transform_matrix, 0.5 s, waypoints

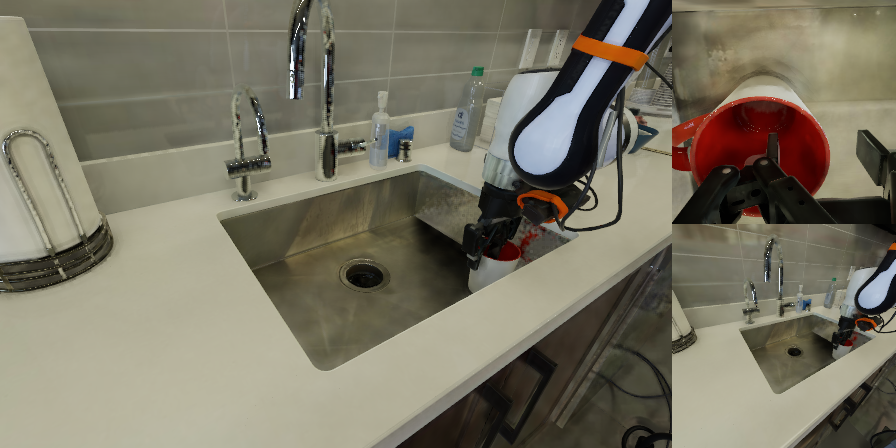R 430 74 -72, 0 0 -100, -3 100 0, 56. Camera 117 606 329, 73 -44 -52, -51 -86 2
matrix: -0.999 -0.033 0.003 0.430 -0.033 0.999 0.002 0.074 -0.003 0.002 -1.000 -0.072; gripper: 0.056

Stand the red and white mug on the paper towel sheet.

matrix: -0.999 -0.033 0.001 0.430 -0.033 0.999 0.002 0.074 -0.001 0.002 -1.000 -0.074; gripper: 0.052
